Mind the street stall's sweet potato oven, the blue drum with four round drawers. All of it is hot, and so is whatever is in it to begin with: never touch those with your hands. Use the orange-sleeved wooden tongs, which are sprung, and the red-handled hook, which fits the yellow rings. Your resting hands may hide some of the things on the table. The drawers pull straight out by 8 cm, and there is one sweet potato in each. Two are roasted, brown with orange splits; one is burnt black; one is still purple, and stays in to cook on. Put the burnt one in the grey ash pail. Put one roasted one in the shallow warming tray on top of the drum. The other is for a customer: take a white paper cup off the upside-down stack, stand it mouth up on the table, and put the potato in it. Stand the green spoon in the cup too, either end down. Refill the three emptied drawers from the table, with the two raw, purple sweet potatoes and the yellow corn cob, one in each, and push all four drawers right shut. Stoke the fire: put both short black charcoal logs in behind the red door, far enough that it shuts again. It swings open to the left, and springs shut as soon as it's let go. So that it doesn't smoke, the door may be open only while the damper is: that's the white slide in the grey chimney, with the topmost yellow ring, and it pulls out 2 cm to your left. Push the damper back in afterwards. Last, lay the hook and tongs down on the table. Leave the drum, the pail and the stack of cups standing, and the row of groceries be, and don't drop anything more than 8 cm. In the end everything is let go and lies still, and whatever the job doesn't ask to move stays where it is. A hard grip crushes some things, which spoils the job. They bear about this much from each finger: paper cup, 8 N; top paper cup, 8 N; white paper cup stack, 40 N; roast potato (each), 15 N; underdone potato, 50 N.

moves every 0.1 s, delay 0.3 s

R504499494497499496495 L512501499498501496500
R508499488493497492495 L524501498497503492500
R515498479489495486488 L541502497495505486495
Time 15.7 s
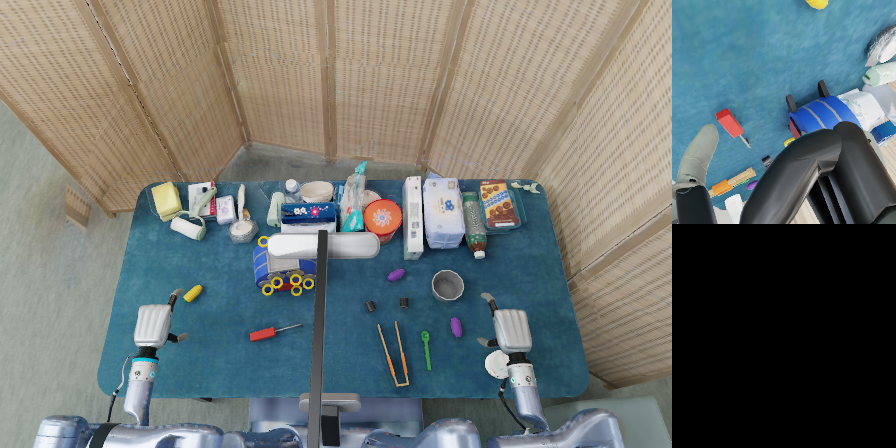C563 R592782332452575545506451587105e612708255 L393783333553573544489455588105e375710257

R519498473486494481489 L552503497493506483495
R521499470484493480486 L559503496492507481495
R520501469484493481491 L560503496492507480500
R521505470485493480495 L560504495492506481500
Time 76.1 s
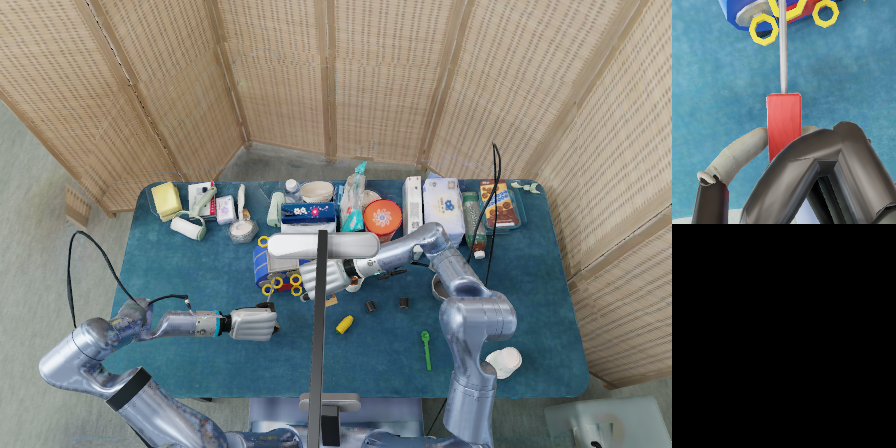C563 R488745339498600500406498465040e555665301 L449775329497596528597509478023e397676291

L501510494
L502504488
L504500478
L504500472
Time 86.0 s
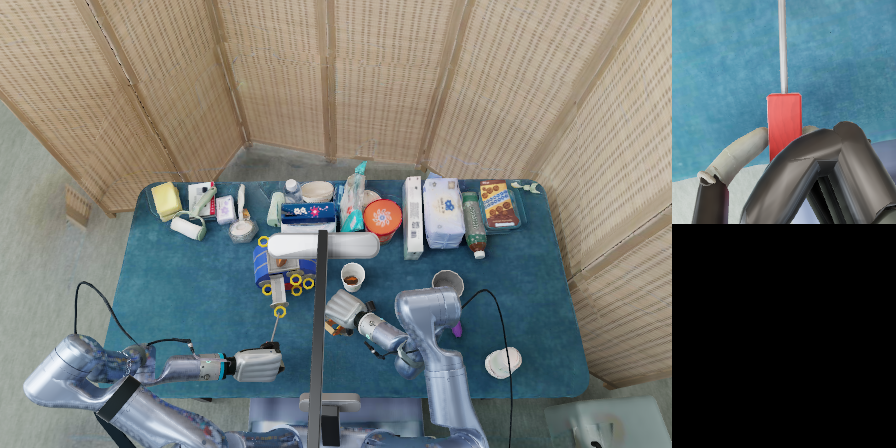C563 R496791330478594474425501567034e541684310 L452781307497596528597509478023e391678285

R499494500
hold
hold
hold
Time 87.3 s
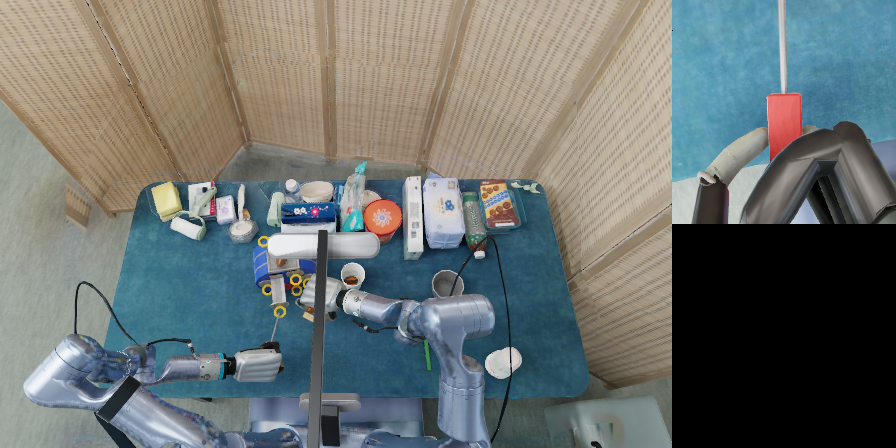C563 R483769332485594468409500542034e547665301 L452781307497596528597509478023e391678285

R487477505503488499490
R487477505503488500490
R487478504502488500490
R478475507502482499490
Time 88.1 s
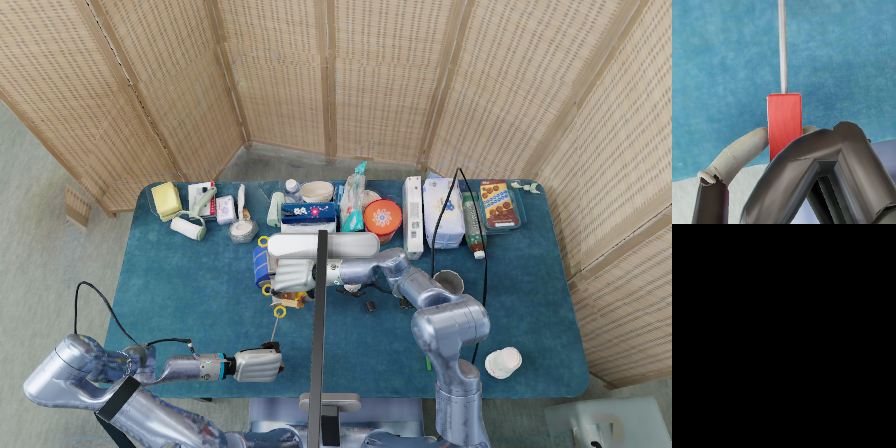C563 R467747336496594467400498506034e541664299 L452781307497596528597509478023e391678285

R484506506500489499490
R489516506500492499490
R495527507500495499490
R499529507
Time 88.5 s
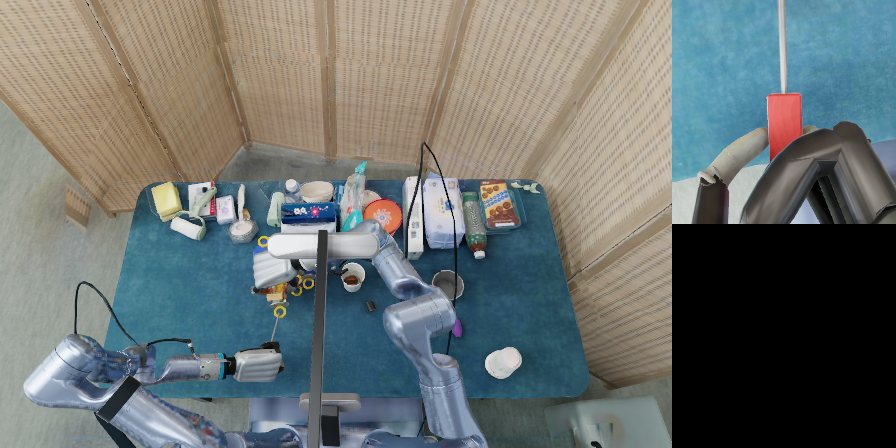C563 R459747339502595469401498487034e532674304 L452781307497596528597509478023e391678285

R499525505
R500520502
R500516501
R500508501500500501517
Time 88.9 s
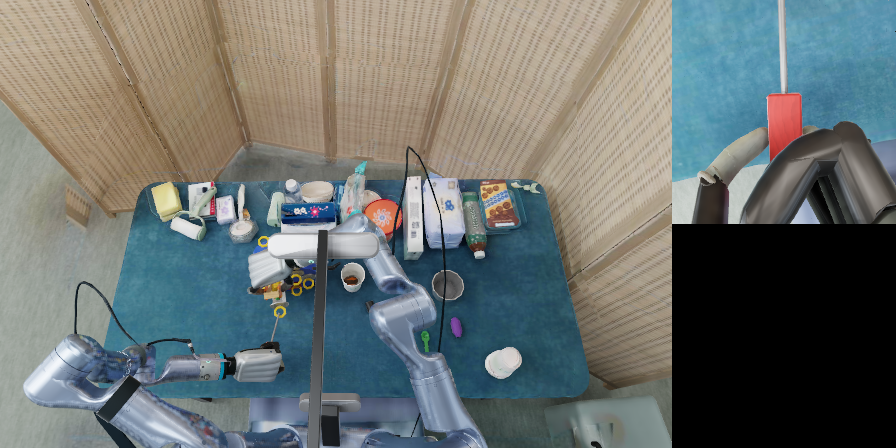C563 R457757342505595470401499483034e529685308 L452781307497596528597509478023e391678285

R500503500500500501517
R499501499499500500511
hold
hold
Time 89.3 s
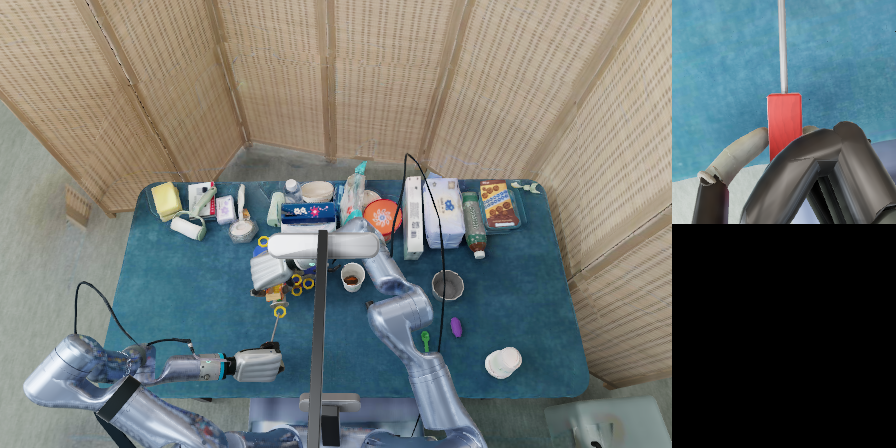C563 R458761342505595470402499483036e528688309 L452781307497596528597509478023e391678285

R502502499
R502492498
R501481497
R500471495
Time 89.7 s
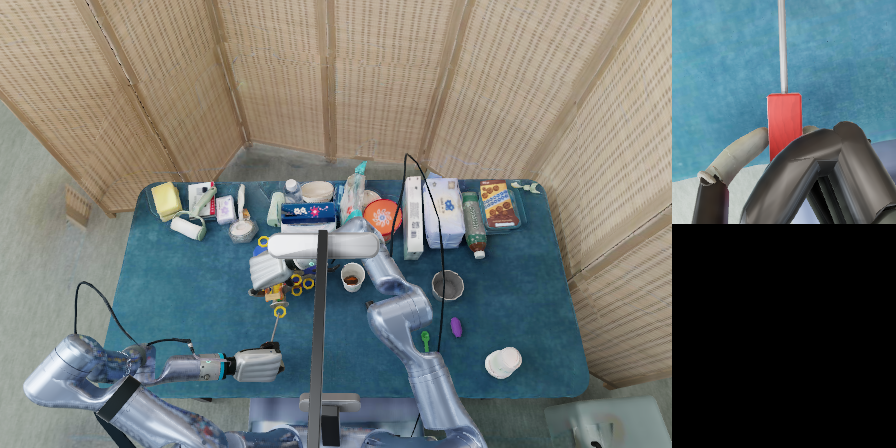C563 R457760342504595469401499483039e528688309 L452781307497596528597509478023e391678285

R501469493
R515482490507497502500
R529495487513494503500
R541505483514493504500
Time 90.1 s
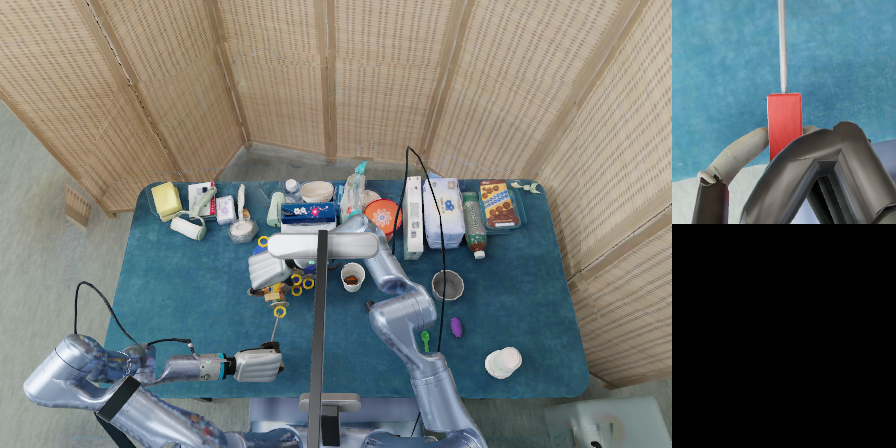C563 R458752339505595469401499483039e531680307 L452781307497596528597509478023e391678285

R545507484517492506500
R539508488513494504500
R528505491509496503500
R514501497505498502500
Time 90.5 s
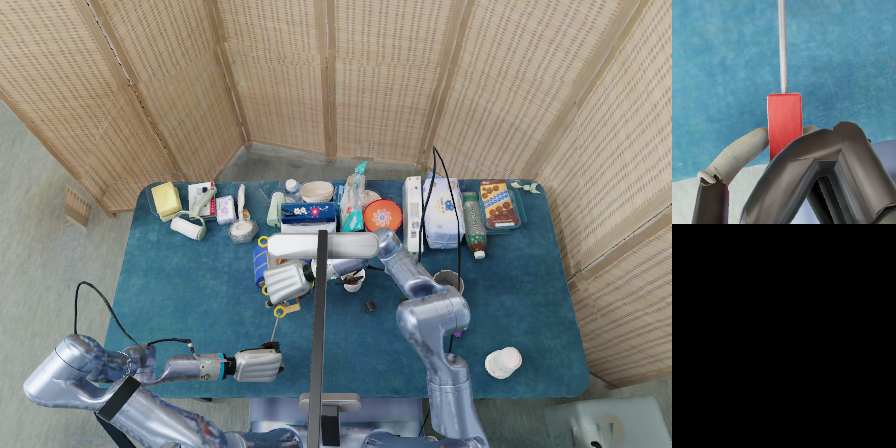C563 R473754333501600493405499469039e542669303 L452781307497596528597509478023e391678285

R505500499
R499498502
R499498501
R499498501
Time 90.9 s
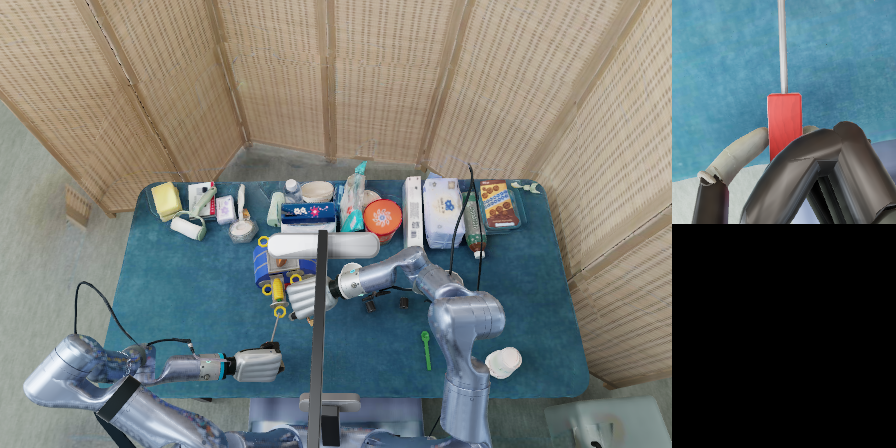C563 R481756331499600501406500465039e550665301 L452781307497596528597509478023e391678285

R499498501
R499499501
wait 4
L499500510
L497500520
L496499531
L495498536
L494499539
L494499539501501500490
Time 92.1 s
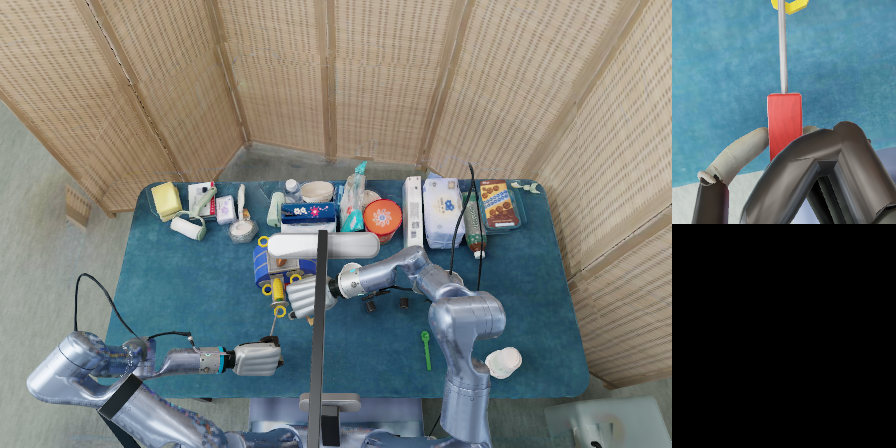C563 R481755331499600501406499466039e551665301 L451781313498596527597509478023e392678287

L496499530
L497499522
L498499515
L499499514
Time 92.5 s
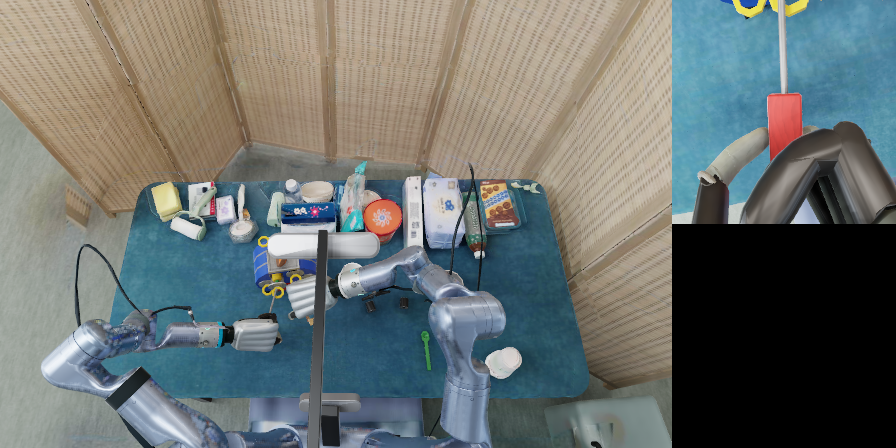C563 R481755331499600501406499466039e551665301 L449781326498596527597508478023e395680291

L500499509
L500499504
L501493498
L502488493
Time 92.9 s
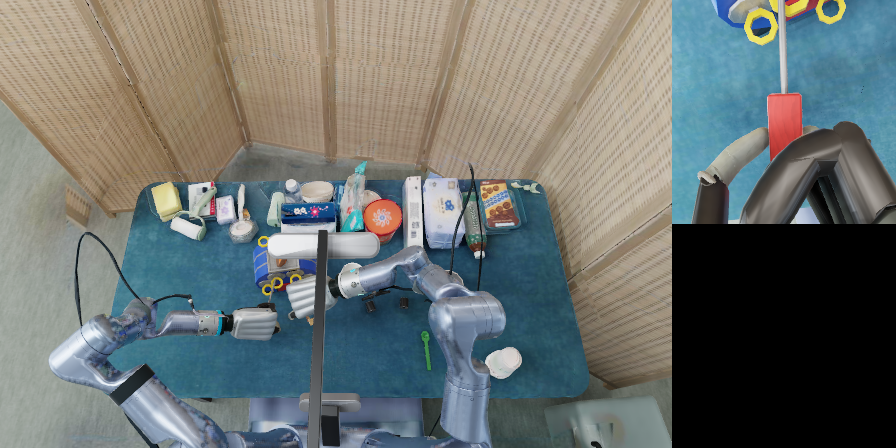C563 R481755331499600501406499466039e551665301 L448781331498596527597509477023e396681293

L502481493
L501478497
L492485496
L483495493
